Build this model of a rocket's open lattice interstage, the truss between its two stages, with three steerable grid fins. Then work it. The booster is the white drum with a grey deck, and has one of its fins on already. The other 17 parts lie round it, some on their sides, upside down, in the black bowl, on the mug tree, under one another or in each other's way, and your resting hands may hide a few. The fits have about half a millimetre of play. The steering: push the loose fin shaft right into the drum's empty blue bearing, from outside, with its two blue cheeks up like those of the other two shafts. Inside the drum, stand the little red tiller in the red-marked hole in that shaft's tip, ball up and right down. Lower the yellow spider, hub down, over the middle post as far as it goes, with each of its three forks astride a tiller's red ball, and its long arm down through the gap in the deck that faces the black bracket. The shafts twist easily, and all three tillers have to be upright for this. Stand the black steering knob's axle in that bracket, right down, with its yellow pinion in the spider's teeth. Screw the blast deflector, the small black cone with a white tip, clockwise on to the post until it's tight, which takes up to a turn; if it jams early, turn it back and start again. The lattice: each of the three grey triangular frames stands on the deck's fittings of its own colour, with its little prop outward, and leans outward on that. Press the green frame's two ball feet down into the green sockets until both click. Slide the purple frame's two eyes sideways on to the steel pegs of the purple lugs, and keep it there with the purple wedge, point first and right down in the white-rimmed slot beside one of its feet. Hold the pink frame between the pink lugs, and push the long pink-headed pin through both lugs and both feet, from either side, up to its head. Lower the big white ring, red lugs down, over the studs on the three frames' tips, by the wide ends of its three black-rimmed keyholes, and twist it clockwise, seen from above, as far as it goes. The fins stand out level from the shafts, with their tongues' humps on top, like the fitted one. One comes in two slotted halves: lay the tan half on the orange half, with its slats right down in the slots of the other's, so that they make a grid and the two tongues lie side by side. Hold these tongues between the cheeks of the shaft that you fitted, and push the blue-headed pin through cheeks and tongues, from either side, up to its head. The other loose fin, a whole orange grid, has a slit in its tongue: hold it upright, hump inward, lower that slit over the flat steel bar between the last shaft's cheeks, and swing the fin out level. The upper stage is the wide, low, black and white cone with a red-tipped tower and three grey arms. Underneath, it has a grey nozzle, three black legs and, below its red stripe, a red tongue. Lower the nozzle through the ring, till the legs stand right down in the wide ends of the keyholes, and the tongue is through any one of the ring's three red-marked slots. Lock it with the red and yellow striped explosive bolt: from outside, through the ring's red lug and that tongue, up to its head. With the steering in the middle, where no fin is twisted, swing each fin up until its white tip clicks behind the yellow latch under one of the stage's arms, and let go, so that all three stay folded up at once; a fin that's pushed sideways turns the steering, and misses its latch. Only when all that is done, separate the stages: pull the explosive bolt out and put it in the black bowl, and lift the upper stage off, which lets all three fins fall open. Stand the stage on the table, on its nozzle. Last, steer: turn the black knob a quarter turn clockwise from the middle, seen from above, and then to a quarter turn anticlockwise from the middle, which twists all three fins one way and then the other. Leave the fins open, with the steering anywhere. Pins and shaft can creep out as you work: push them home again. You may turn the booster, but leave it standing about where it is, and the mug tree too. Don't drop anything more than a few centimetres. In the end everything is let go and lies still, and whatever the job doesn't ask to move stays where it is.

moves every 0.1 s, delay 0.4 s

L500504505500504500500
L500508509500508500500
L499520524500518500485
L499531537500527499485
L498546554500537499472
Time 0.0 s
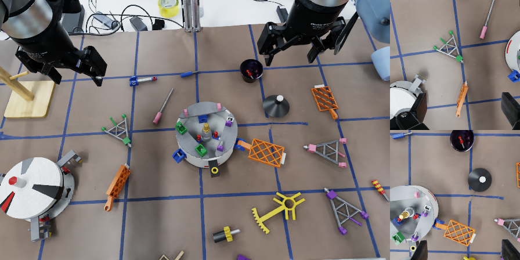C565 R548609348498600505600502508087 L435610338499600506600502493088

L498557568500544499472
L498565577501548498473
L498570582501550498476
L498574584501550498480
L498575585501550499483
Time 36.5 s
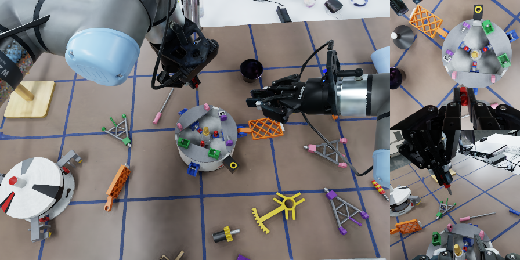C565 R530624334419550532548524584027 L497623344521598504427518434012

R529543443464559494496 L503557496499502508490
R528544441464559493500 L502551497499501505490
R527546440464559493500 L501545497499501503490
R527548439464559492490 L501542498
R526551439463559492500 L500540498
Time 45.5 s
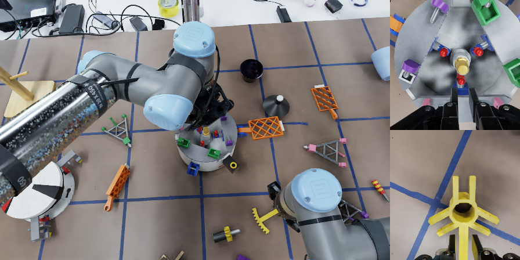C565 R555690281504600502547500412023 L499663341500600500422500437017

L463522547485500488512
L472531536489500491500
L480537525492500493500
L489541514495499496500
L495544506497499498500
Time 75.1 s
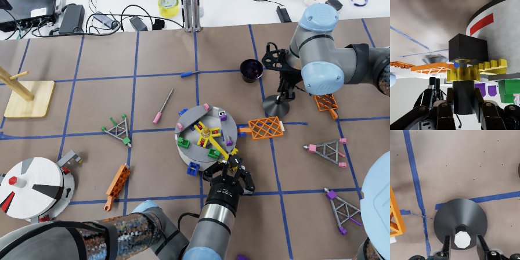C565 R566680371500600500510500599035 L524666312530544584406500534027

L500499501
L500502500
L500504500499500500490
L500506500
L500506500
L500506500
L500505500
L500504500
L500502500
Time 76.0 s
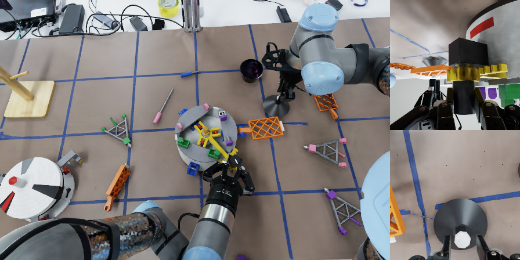C565 R566680371500600500510500599035 L524668312530545584406501534027

hold
hold
hold
L500501500500500500514
L500501500500500500510
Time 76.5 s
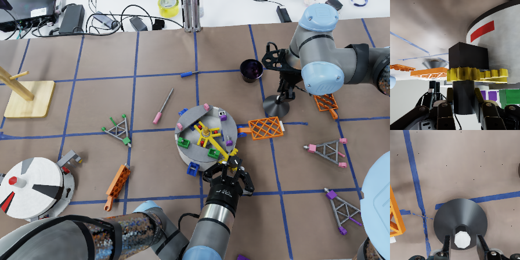C565 R566680371500600500510500599035 L524669312530545584406501534027

L500501500500500500510
L500501500500500500510
L500501500500500500507
hold
hold
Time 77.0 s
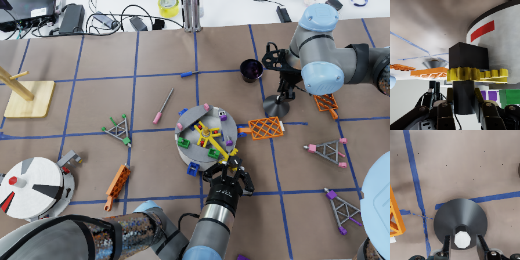C565 R566680371500600500510500599035 L524669312530545584406501534028

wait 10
R500501499500504500500 L498496493
R500503499500508500500 L495493487
R500507499500513500500 L491488477
R501510499500516500500 L488483468
R501514499500513500500 L484480463498500501500
R501518499500510500500 L481478459496500502500
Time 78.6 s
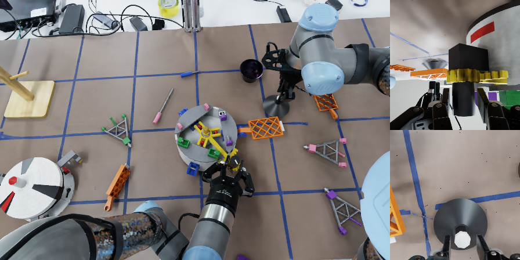C565 R566680371500600500511500599035 L524669312530545584406501534036

R501517499500506500500 L475479464490500504500
R500516499500503500500 L470480468484500507500
R500511500 L465485478478500509500
R500508500 L461488486473500511500
R500505500500501500465 L458493495469501513500
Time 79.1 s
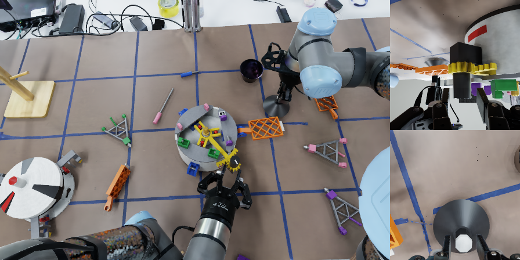C565 R566682371500600500523500597035 L521665304530546584406501534036

R500503500500501500465 L456495500466501514500
R500502500500500500465 L453497506464501515500
L452497510462500515500
R500501500500500500479 L449498514460500516500
R500501499500500500479 L447498517458500516500
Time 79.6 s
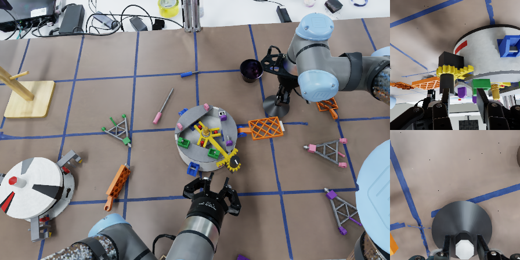C565 R566686371500600500525500597035 L510660297525567570406500534036

R500501499500500500479 L444499520456500517495
L441499523454500518495
L437500526451501519494
L434502529448501520490
L430503531444501522500
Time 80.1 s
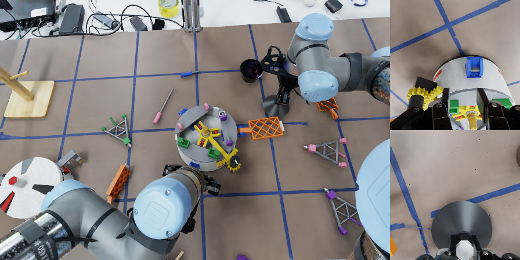C565 R566686371500600500526500597021 L496660301512592537406498535036

L426504534442501523500
L422507535439501524500
L419510535438501525500
L422515530442501523500
L426519525446501521500
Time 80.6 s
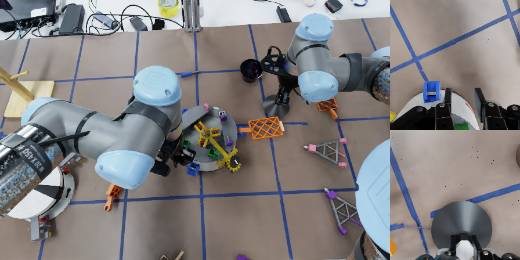C565 R566686371500600500526500597021 L479661308494599492407498536031

L437525513457500517500
L446530504467500513500
L459533493479500508500
L469536485488500505500
L478533481493500502500
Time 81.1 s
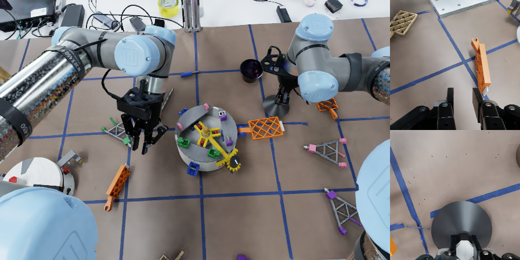C565 R566686371500600501526500597021 L454665319471568432407499538026

L484531480497500501500
L490523484
L494515489
L497508494
L498503497
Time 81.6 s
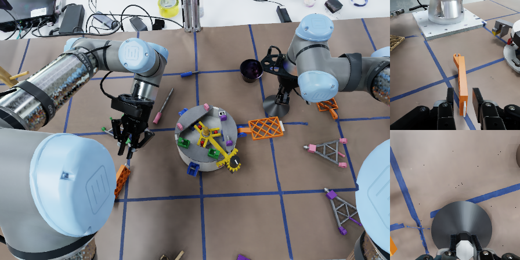C565 R566686371500600501526500597021 L442674317467548419407500538026

hold
hold
hold
hold
hold
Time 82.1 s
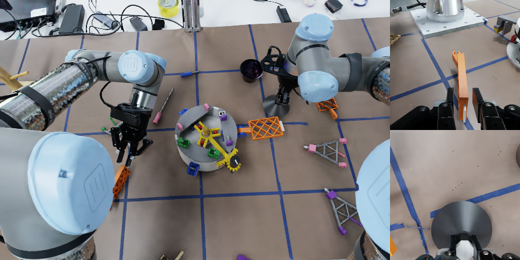C565 R566686371500600501526500597021 L440679313466547418407500538026

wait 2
R500493499
R500486499
R500474499
R500463500
R497452499500496500490
R493446497500492500490
R481439491500480500490
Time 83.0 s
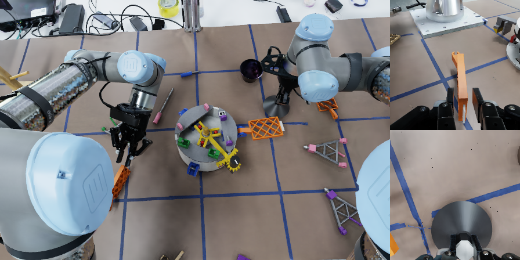C565 R566686371500600500526500597021 L440679313466547419408500538026

R470434485501469500490
R454432476501456500490
R441432469501446500490
R430435463501438500490
R423438459500434500490
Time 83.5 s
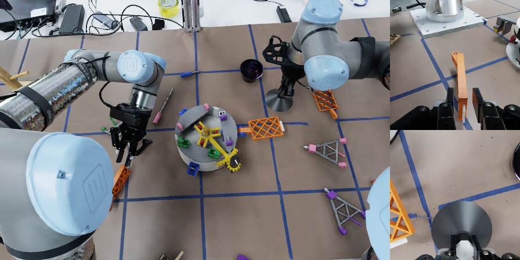C565 R566674370500600499522501598021 L440679313466547419408500538026

R419443456500432500490
R417447454500431500490
R415452453501430500490
R414456453501430500490
R416464454501432500490
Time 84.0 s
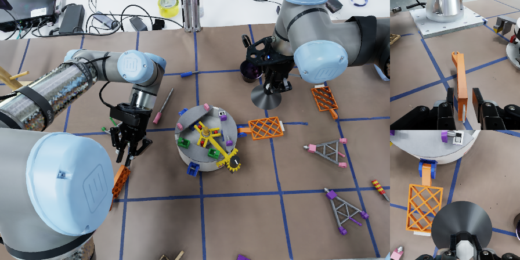C565 R547654360500600499464500593021 L440679313466547419408500538026

R419471456500434500490
R430484461500444500490
R440496467500452500490
R455510475500466500490
R467521481500477500490
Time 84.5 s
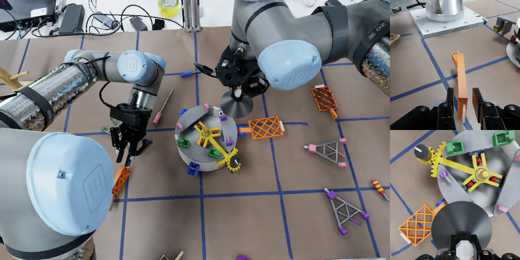C565 R522640346500600499411500546021 L440679313466547419408500538026

R478528488500486501490
R487533492500492500490
R493532496500496500490
R496530498
R498522499
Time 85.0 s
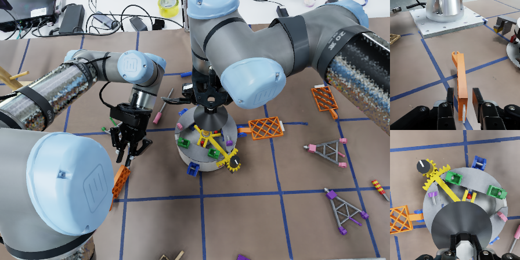C565 R506640337500600500400500502021 L440679313466547419407500538026

R499514499
R499507499
R499503499
hold
hold
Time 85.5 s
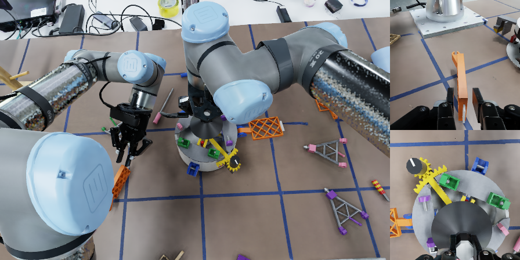C565 R504649336500600499400500497021 L440679313466547419407500538026

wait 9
R500502500
R500504500501500501490
R500506500
R501507500
R501507500
R501507500
R501507500
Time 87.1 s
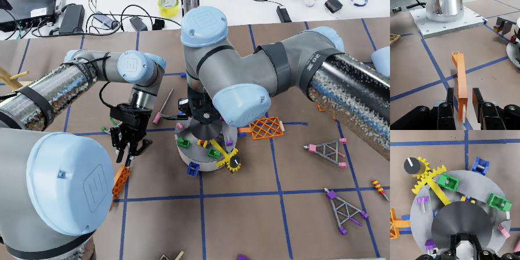C565 R503651335500600500400500497021 L440679313466547419407500538026

R501507500
R501507500
R500506500
R500506500
R500505500
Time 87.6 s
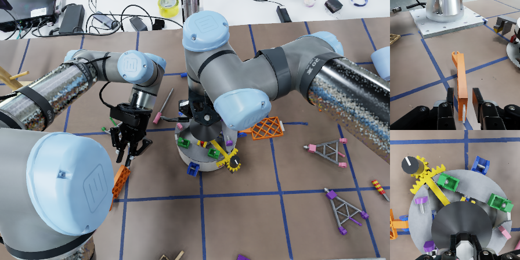C565 R503652335499600500400499497021 L440679313466547419407500538026

R500504500
R500503500
R501503500
R501503500
R501502500
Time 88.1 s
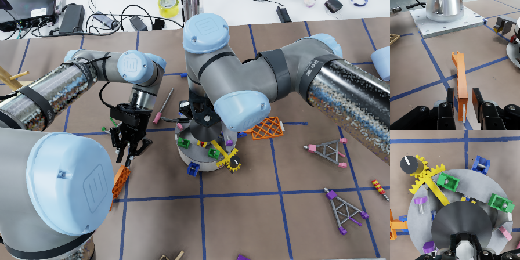C565 R503653335499600501400499496021 L440679313466547419407500538026

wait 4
R500504500
R500509500
R499512500
R500515500
R500513500
R500511500
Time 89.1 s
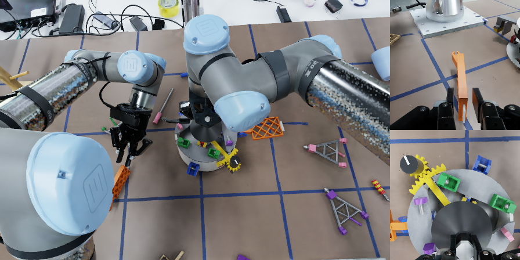C565 R504654335499600500400499497021 L440679313466547419407500538026

R500508500
R500506500
R500504500
R500503500
R500503499
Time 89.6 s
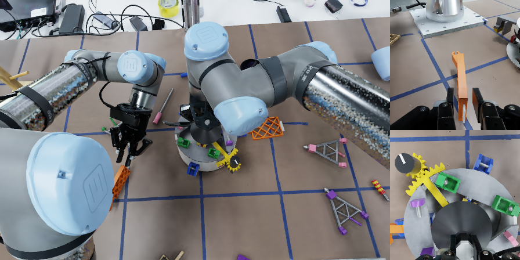C565 R503658335499600500400499497021 L440679313466547419407500538026

R500503499
R500503499
R500503498
R500503498
R500503498
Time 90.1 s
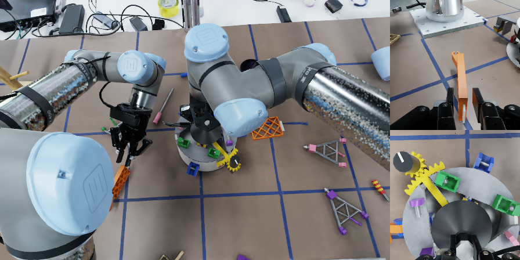C565 R503659336499600501400499497021 L440679313466547419407500538026

R500503498
R500503498
R500503498
R500503498
R500503498
R500502498500506500490
R500502498501512500490
R500501499502520500490
R500501498503527499490
R500501498502538499490
R500501498501547499490
R500502498500559499490
R500502498500568500490
R500503498500575500490
R500503499500579500490
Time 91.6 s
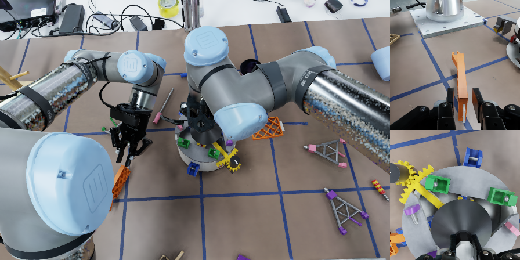C565 R503659336499600503401499515021 L440679313466547419407500538026

R500503499499581500490
R500503499499582500490
R499503499499583500490
R499503499499583500490
R499503499499583500490
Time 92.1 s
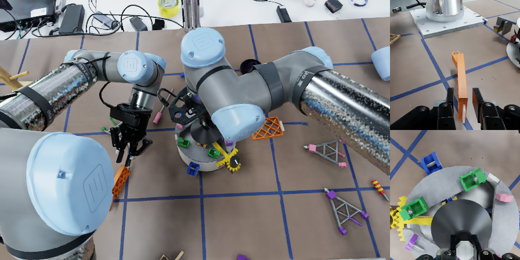C565 R503659336502600503438499579021 L440679313466547419407500538026

R499503499499583500490
R500503499499583500490
R500503499499583500490
R500503499499583500490
R500503499499583500490
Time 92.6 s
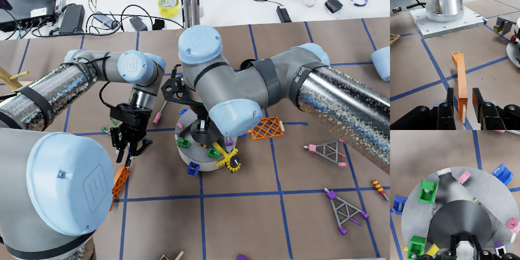C565 R503659336503600500520499598021 L440679313466547419407500538026

R500503499499583500490
R500502499499583500490
R500502499499583500490
R500502498499583500490
R500502498499583500490
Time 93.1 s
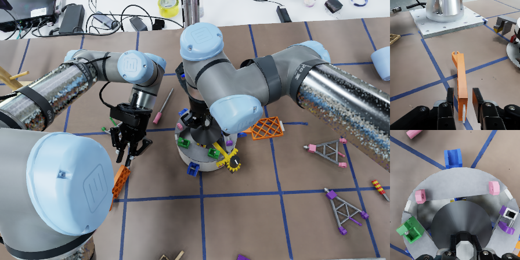C565 R503660336502600498584500555021 L440679313466547419407500538026

R500502498499583500490
R500502499499583500490
R500502499499583500490
R500502499499583500490
R500502499500583500490
